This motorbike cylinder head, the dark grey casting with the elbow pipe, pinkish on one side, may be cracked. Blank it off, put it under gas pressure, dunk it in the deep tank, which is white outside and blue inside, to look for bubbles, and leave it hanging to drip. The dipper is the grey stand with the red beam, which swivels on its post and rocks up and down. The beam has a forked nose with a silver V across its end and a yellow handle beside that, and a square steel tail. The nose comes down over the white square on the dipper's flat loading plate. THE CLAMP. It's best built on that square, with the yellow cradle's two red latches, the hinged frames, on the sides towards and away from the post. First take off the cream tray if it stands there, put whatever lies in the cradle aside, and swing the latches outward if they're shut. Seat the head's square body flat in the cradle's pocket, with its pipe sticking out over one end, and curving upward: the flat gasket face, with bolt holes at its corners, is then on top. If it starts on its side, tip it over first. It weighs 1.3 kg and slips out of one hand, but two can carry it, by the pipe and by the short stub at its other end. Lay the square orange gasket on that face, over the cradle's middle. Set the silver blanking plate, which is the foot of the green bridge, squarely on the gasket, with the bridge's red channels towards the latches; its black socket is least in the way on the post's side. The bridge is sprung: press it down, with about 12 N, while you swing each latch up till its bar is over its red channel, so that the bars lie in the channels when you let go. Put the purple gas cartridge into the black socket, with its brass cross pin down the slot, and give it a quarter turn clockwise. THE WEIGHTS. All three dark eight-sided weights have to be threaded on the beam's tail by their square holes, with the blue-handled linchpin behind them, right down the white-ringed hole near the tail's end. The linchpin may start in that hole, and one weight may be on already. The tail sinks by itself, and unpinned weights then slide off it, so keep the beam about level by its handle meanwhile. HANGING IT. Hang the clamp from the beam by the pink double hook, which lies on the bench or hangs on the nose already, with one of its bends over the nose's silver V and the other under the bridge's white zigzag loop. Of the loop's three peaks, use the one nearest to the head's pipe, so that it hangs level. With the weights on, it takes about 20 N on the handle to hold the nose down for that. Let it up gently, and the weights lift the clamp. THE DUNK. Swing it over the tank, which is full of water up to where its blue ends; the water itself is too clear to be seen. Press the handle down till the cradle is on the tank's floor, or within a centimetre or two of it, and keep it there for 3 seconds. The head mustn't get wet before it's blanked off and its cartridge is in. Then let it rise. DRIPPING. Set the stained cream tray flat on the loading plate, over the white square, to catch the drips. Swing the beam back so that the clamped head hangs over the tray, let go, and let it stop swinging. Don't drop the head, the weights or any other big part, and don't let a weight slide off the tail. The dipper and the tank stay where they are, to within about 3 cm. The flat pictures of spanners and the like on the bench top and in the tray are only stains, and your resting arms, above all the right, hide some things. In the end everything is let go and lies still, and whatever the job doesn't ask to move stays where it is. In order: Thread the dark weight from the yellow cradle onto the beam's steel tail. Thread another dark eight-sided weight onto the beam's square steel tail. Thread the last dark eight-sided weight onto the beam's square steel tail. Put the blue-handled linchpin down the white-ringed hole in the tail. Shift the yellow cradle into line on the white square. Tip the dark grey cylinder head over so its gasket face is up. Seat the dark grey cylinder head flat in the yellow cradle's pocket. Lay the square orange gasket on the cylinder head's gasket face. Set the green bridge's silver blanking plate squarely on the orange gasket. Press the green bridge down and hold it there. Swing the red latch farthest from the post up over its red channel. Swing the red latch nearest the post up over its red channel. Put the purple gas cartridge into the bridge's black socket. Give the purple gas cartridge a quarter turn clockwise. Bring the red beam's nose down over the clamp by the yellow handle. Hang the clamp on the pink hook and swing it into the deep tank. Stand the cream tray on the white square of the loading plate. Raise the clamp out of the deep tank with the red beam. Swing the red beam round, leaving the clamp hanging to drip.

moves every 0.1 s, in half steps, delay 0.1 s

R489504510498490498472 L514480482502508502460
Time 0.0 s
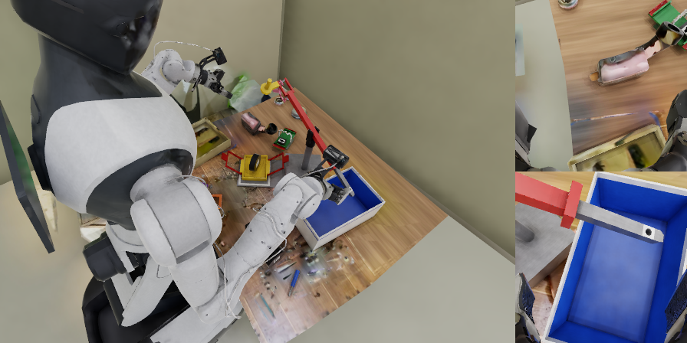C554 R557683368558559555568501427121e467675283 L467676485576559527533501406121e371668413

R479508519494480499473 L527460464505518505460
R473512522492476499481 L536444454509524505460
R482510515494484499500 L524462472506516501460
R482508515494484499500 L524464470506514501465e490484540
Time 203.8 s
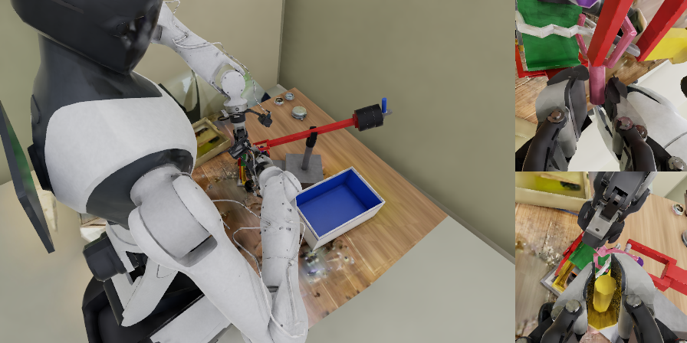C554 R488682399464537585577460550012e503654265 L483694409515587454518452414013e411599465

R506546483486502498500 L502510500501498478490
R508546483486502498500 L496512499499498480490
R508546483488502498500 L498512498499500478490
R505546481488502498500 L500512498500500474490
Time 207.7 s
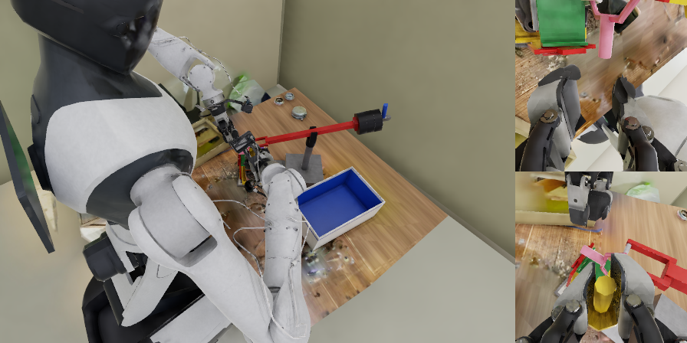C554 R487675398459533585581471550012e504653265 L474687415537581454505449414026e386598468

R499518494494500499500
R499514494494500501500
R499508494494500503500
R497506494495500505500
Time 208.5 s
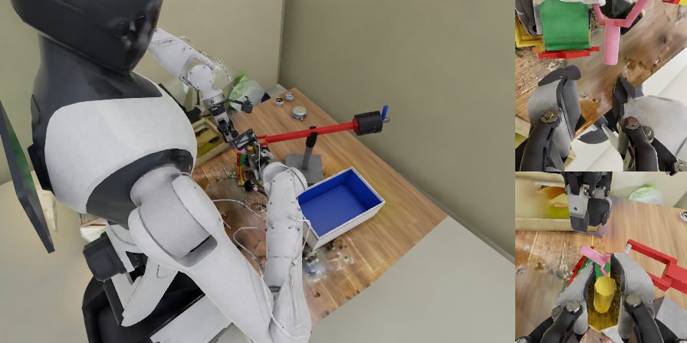C554 R487672398458531585583475550012e505652265 L474687415537581454505449414026e386598468

R499508496
R499512496
R497512496e508492497
R497512494e508492497
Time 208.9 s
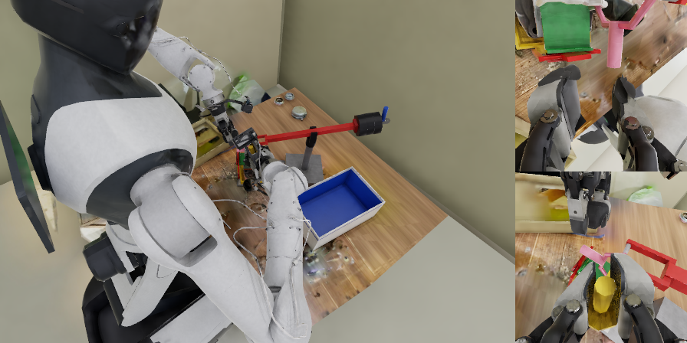C554 R487672398457531585583475550012e505652265 L475687415537581454505449414026e386598468

R499512494
R499510496
R497510496
R497510496
R498508498
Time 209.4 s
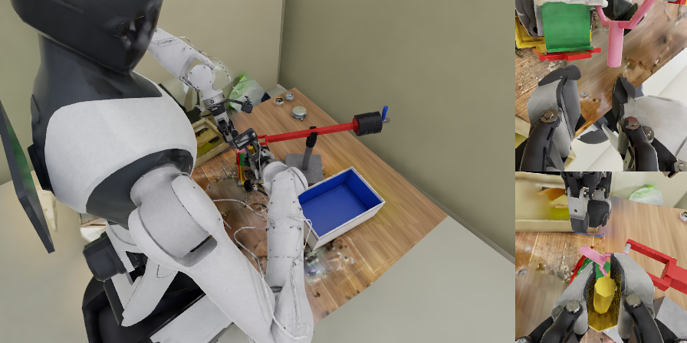C554 R487672398458531585583475550012e505651265 L475687415537581454505449414026e386598468

R498506498
R498506498
R498506498
R498506498
R498504498 L478508517503494506514
R498504498 L455516537508490511514
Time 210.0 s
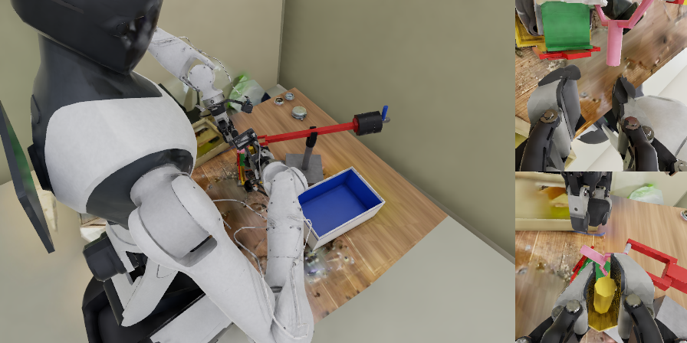C554 R487672398458532585583476550012e506651265 L473687416537581455507450414031e384598468

R498504498 L443518542508488513509
R498500498497500505507 L443518540508488511500
R500498498497502507500 L443518542508486511500
R500494500497502505500 L445518542508486513500
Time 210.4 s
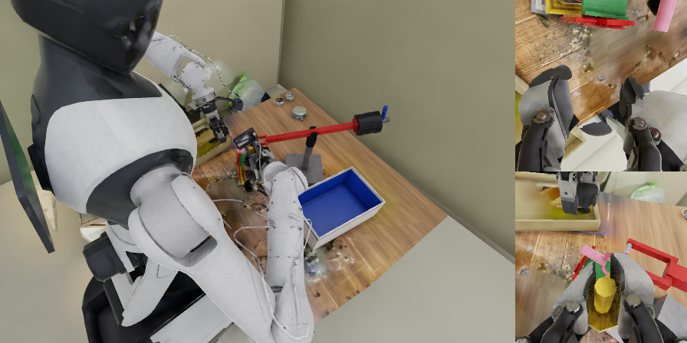C554 R487672398457532585583478550011e506651265 L463691424534586463517455412040e376598467

R500488500497502508500 L445518542508488513500
R498480500497502510500 L443518542508488513500e447512485
R498474500498502512500 L443518540508486511500e447514483
R500468500498502514500 L445518538508486511500
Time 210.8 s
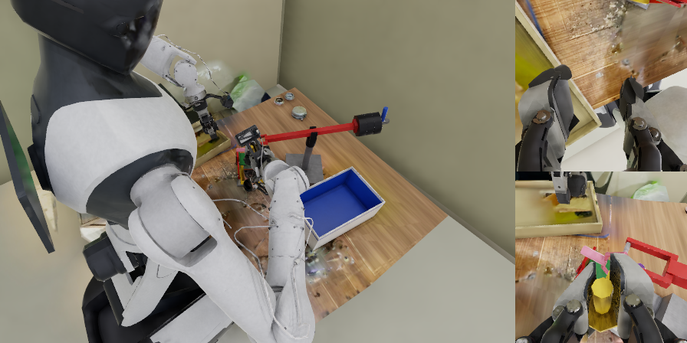C554 R487670398457531585586484549011e506651265 L452694433529591471529463412040e366599464

R500462502498502516500 L441520539508488513500
R500460502500502516500 L443518540508488513500
R502458502501504518500 L443518542508486513500
R505454503499504518500 L443518542508486513500
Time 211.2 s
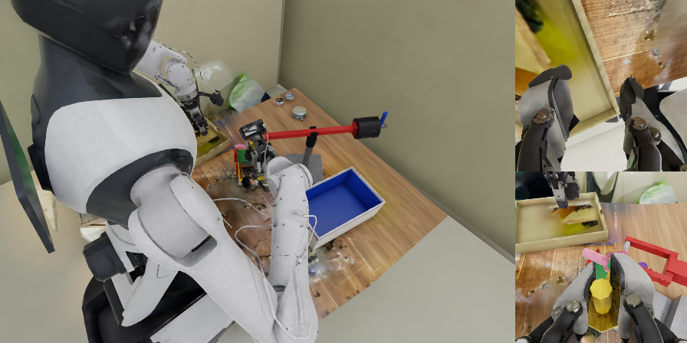C554 R488663398455527585588498547011e508649265 L439698442523595480540472413040e357600460

R505456503499504518500 L445518540508486511500
R507456503500504516500 L445518542508486511500
R508456503501504518500 L442520545508486513500
R508456503500502516500 L441520543506488513500
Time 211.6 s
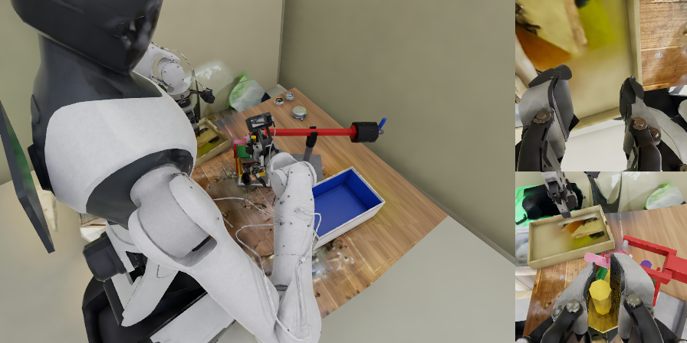C554 R489657398454524586589509545012e509648265 L430701450517598487549480415040e351600457

R510456503502502516500 L441520541506486513500
R512456502502502516500 L439520543508486513500
R512458502502504516500 L441520541508486513500
R512462502500504516500 L443520538508488513500
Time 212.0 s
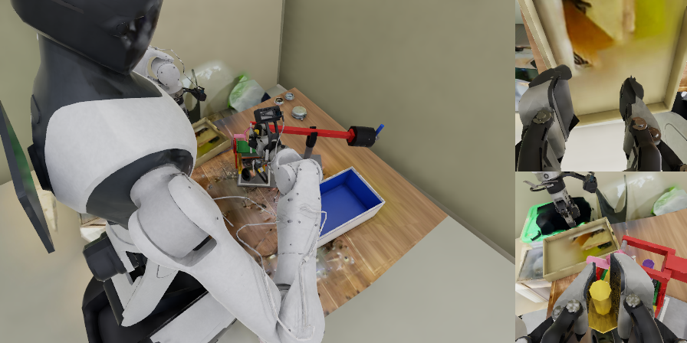C554 R491650398453519586588520543011e510647265 L419705458510599494558489419040e346601454

R512466502500502514500 L449518536506488511500
R510470503501500510500 L456514529505490509500
R508476503501502508500 L463512525505492509500
R508480501501502506500 L472510516503494508500e502492502
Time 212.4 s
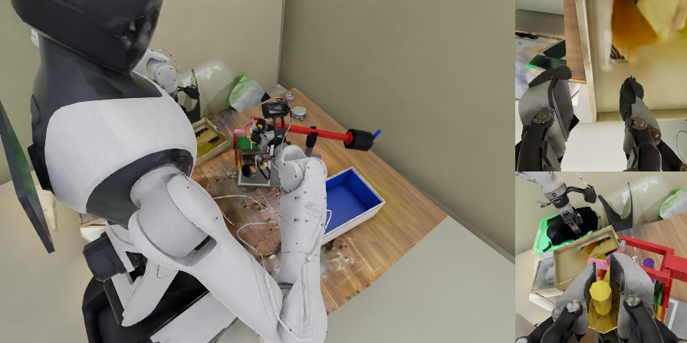C554 R493644399453515587586530542011e511646266 L409708466503600500564498423040e344601452

R508478501501502506500 L485506508
R508476501501500506500 L492504501
R508478501501500506500
R506480501501502506500
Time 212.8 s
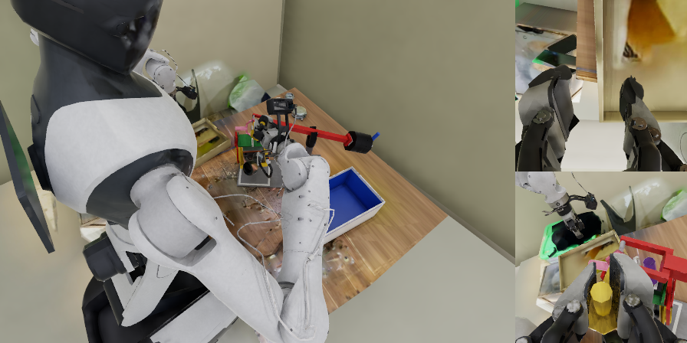C554 R494641399453513587585534541010e512645266 L407709467501600500565500424040e344600452

R506480501
R502486502
R502486500502500502500
R504484499501500504500
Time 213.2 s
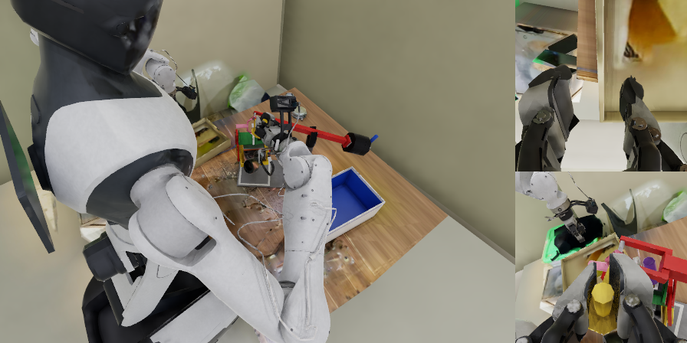C554 R495639399453512588585535540010e512645266 L407709467501600500565500424040e344600452

R502486500
R500486502
R500486502
R500488502
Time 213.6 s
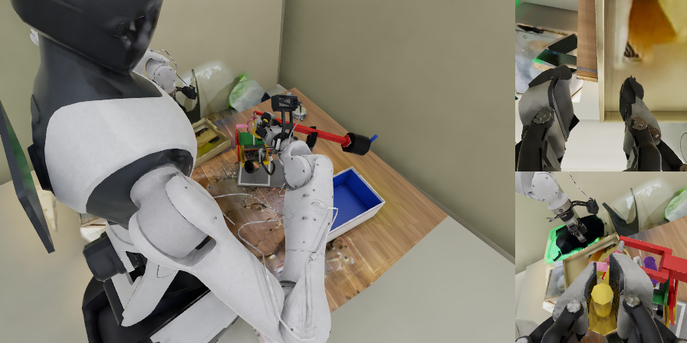C554 R496639399453512587584537540010e512644266 L407709467501600500565500424040e344600452

R500488502
R500488502
R500490500
R498492500
R498494500e496508503
R500494498
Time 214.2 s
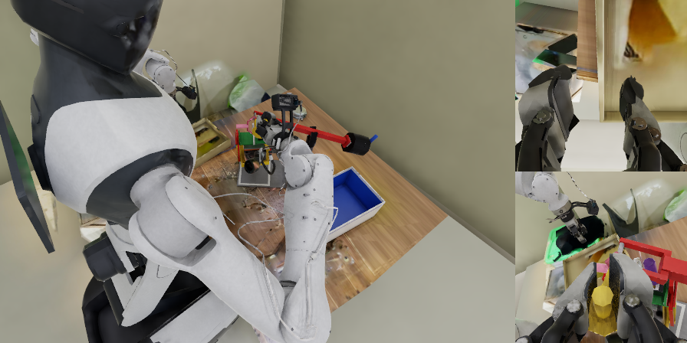C554 R496638399453512588584537540010e512644266 L407709467501600500565500424040e344600452

R501498496
R505500489496500501500
R506500483494502501500e503478479
R511502476492504499500
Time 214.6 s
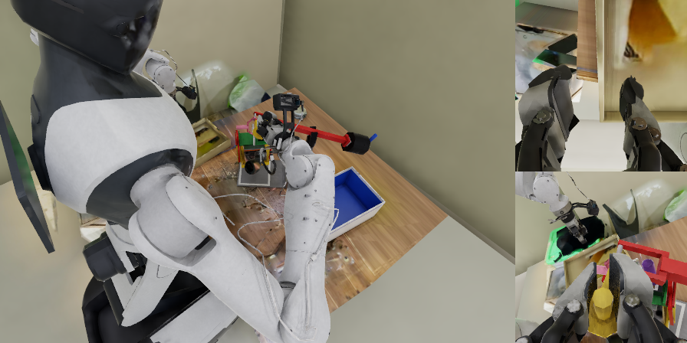C554 R497638397454513588584538538010e512643264 L407709467501600500565500424040e344600452

R512502472492504497500
R518504467489504495500
R521504465487504496500
R525504462485504496500
